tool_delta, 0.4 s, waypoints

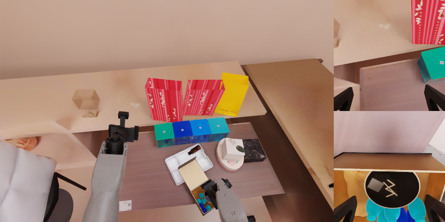R 219 1011 171, -3 100 4, 49 5 -87, 84. L -217 704 425, -5 64 76, 99 12 -4, 89. Base. Camera 1070, -2 80 60, 100 2 0

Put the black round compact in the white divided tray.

R505501507500500500501 L500500500500500500500 B500500500
